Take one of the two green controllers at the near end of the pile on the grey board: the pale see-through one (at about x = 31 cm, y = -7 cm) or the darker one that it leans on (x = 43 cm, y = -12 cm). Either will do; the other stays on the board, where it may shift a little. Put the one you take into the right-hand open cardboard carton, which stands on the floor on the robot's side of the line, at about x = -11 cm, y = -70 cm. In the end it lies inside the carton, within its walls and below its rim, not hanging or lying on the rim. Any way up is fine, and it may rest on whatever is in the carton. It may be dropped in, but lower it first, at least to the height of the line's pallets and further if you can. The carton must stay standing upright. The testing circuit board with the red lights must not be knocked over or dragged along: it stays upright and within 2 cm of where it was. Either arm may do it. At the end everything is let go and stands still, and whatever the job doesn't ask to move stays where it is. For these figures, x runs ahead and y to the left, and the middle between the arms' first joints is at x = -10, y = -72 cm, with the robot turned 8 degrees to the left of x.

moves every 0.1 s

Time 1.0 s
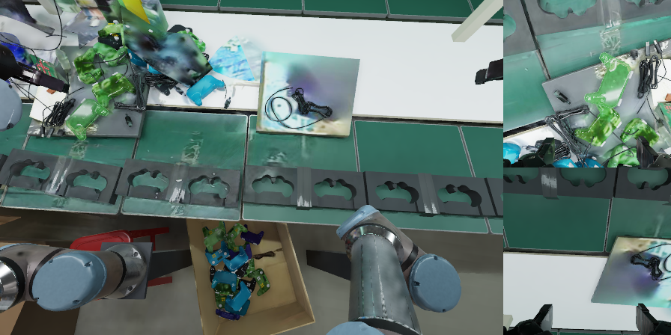C571 R616585324501587550400500502088 L373619348497593537407483534087

L441602522491526510500
L443596513492524508500
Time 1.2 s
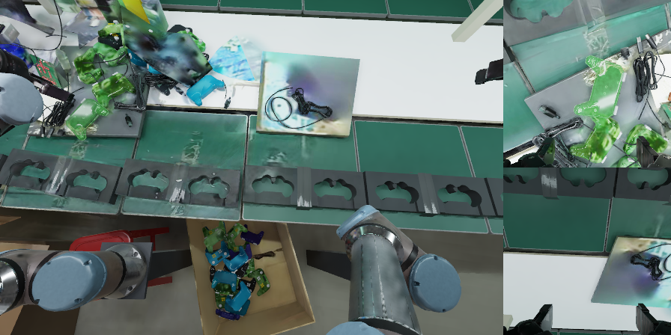C571 R616585324501587550400500502088 L366631352497594534412481544087

L449586506493521506500
L457572501494518505500
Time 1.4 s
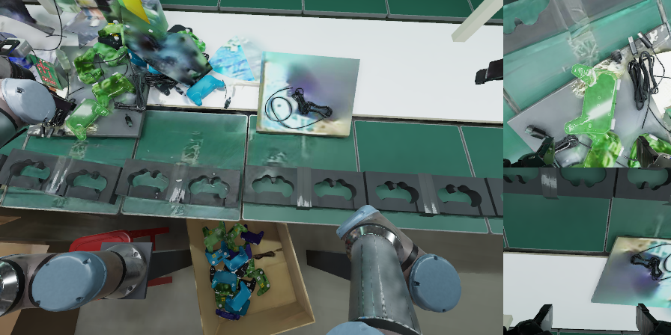C571 R616585324501587550400500502088 L359642353497595531417480553087

L468554498496513503500
L479536498497509502500
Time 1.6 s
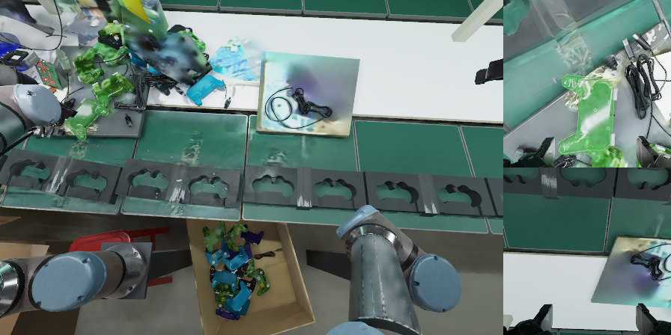C571 R616585324501587550400500502088 L356648353497595530421480557087

L488521498499505501500
L494511499
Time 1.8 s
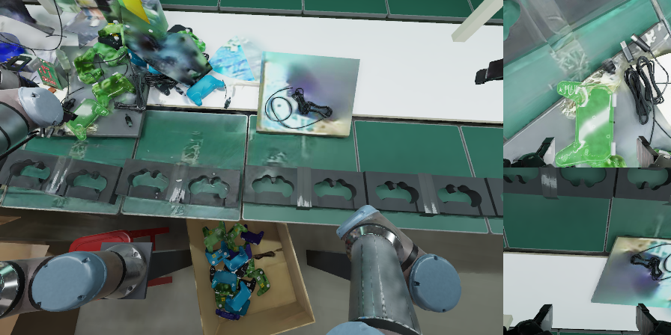C571 R616585324501587550400500502088 L353652352497596529423480560087

L497506499
L499503500
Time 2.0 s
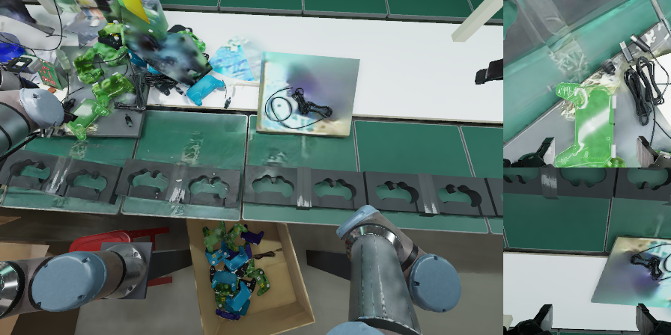C571 R616585324501587550400500502088 L353653352497596529423479561087

hold
hold
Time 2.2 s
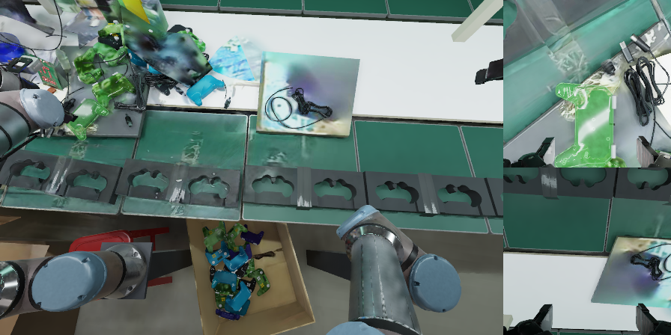C571 R616585324501587550400500502088 L353653352497596529423479561087

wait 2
L500506502499500500500
L501512504498501501500
L501517506498501501500
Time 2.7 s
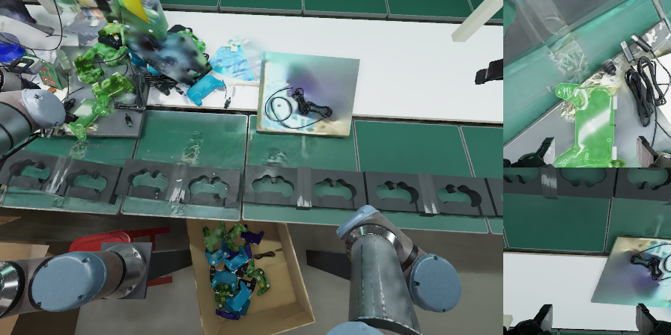C571 R616585324501587550400500502088 L353654353497596528423480561087

L501520508497501502500
L502520508498501502500
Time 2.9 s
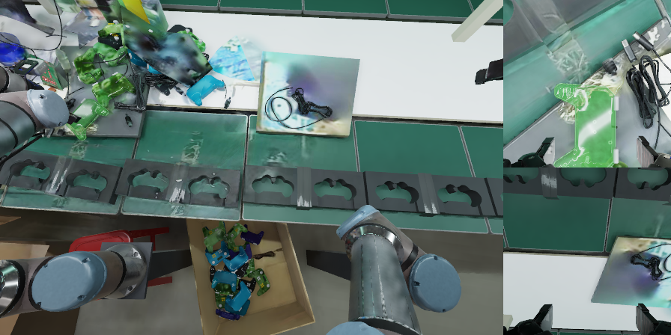C571 R616585324501587550400500502088 L353656353497596528424480561087

L501521508498501502500
L501521508
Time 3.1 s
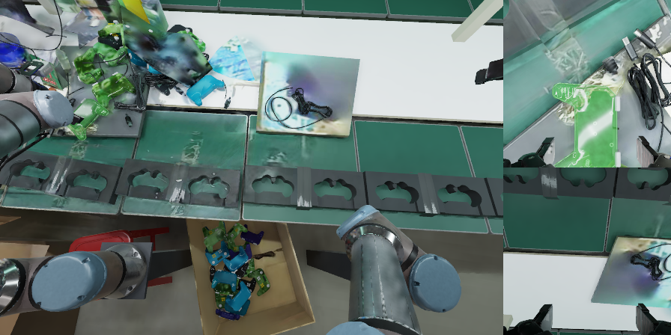C571 R616585324501587550400500502088 L353659354496596527424480562087

L501522508498501502500
L501523508
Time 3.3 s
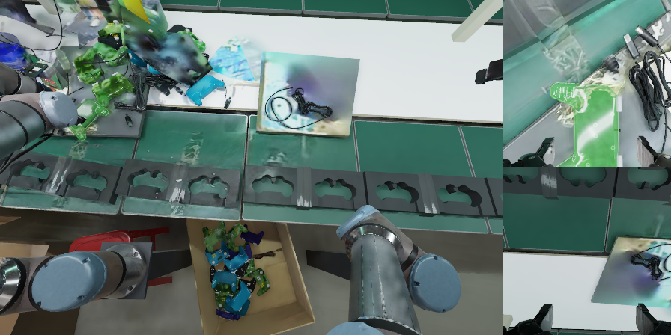C571 R616585324501587550400500502088 L353662355496596526425480562087

L501522508
L500522507
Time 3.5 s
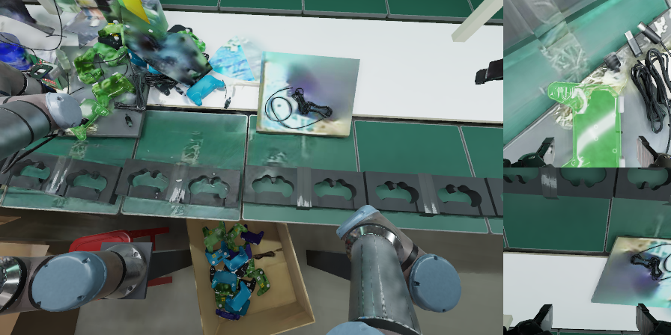C571 R616585324501587550400500502088 L353664356495597525425480563087

L500523507
L499523507
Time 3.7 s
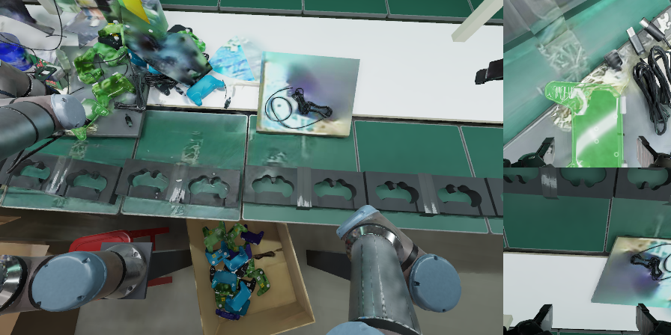C571 R616585324501587550400500502088 L353667357495597525425480563087

L499522506
L499521506
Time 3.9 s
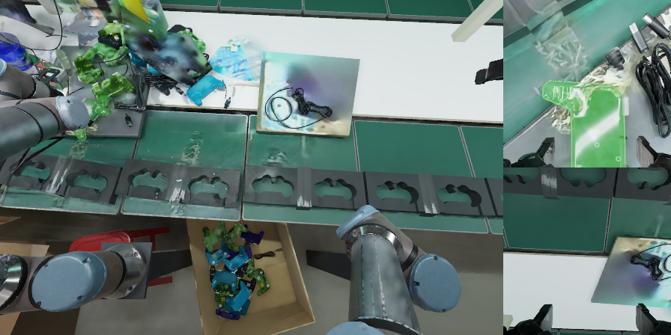C571 R616585324501587550400500502088 L353670358495597525425480563087

L499521505
L499519505
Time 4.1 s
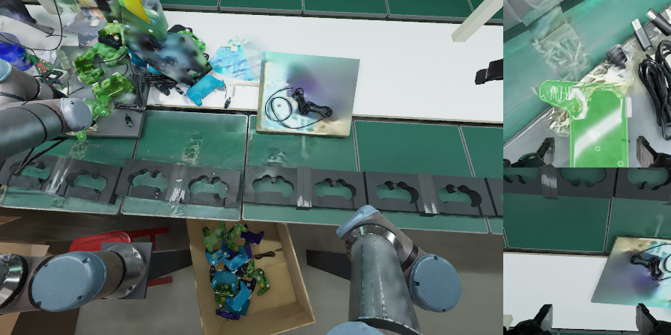C571 R616585324501587550400500502088 L353672359495597525425480563087

L499516504
L500512503
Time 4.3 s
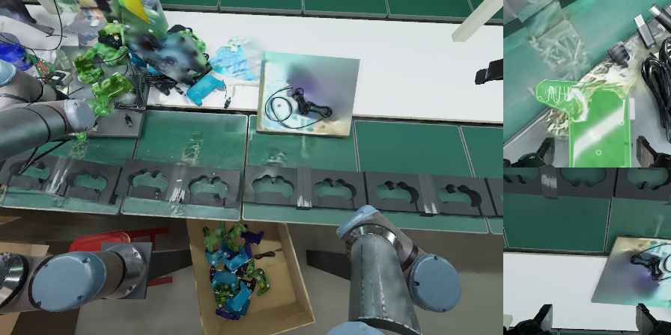C571 R616585324501587550400500502088 L353674359495597525425480563087

L500509502
L500505501
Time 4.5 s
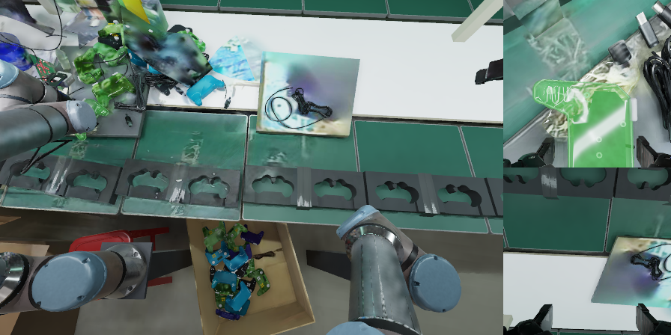C571 R616585324501587550400500502088 L353675359495597525425480563087

L500503501
L500502501500500500460
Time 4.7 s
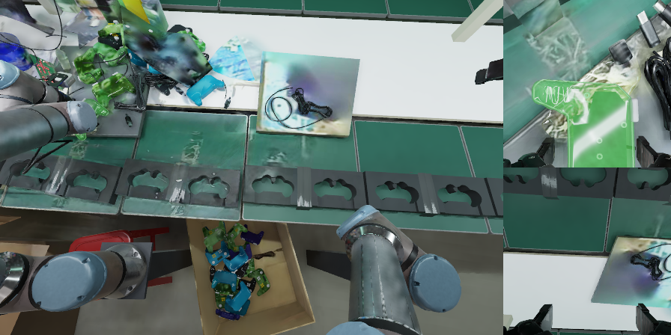C571 R616585324501587550400500502088 L353676359495597525425480563087

L500501500500500500460
L500501500500500500460
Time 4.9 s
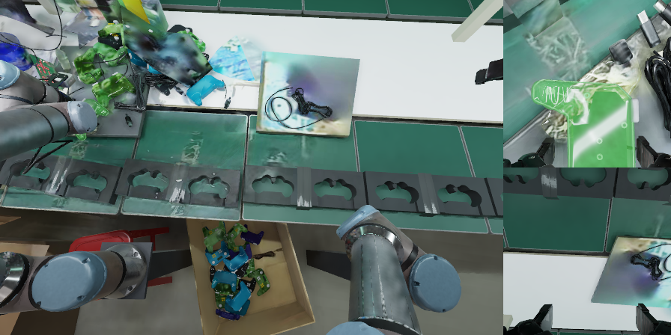C571 R616585324501587550400500502088 L353676360495597525425480563083

hold
L500500500500500500460
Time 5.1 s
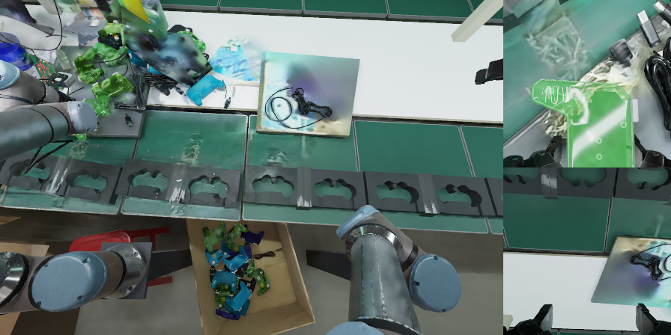C571 R616585324501587550400500502088 L353676360495597525425480563073

L500500500500500500460
L500500500500500500460
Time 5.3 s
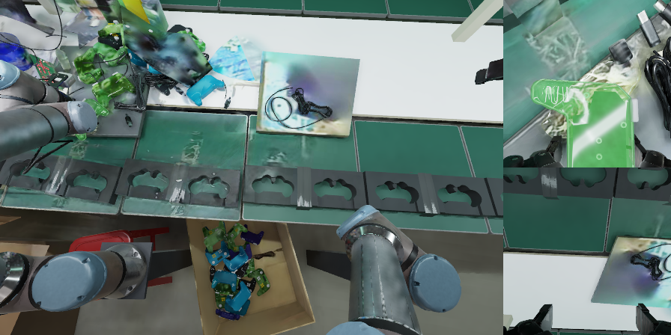C571 R616585324501587550400500502088 L353676360495597525425480563073

L500500500500500500460
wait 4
L500494499
L500488498
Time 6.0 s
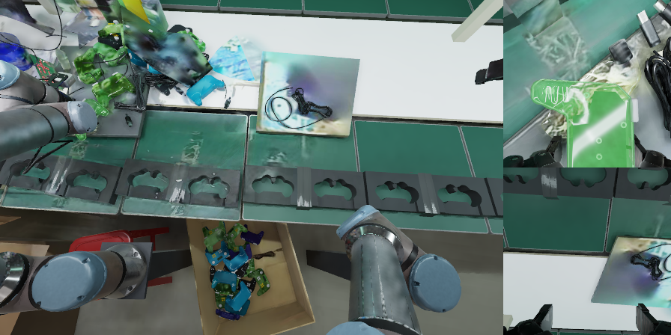C571 R616585324501587550400500502088 L353676359495597525425480563073

L501475495
L502463494
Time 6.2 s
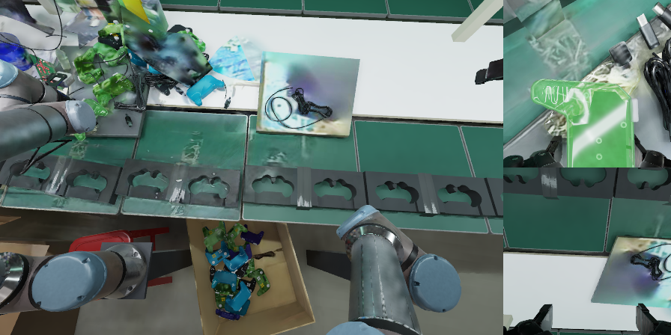C571 R616585324501587550400500502088 L353674359495597525425480563073

L506449492
L510440489
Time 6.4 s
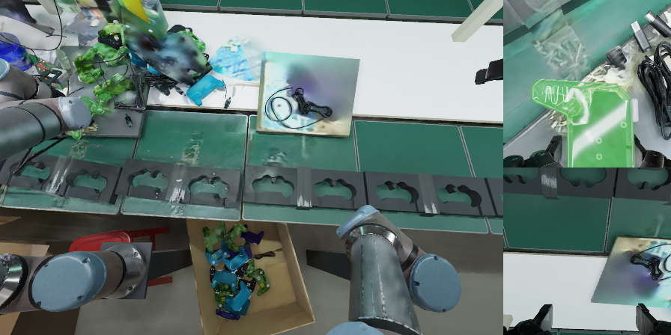C571 R616585324501587550400500502088 L353671358495597525425480563073

L517437488
L522438488
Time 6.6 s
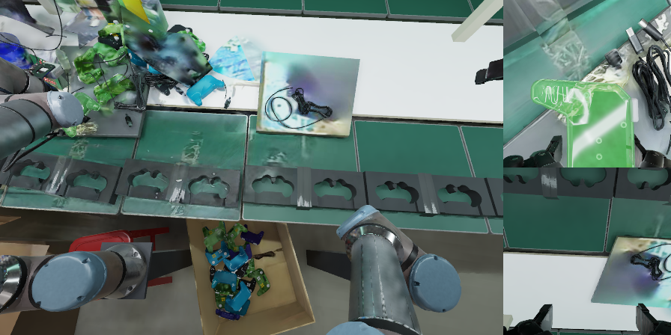C571 R616585324501587550400500502088 L355662356495597525425480563073

L519452491
L514467494
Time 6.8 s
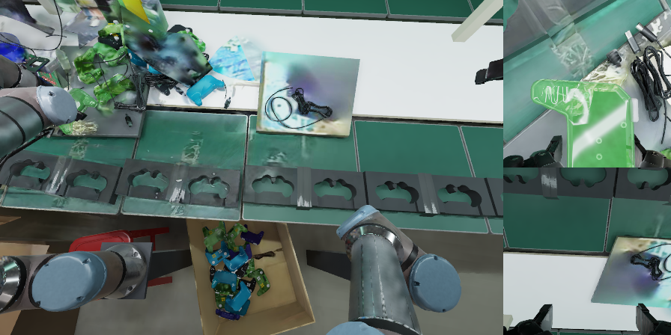C571 R616585324501587550400500502088 L358655355495597525425480563073

L508480497
L504489499
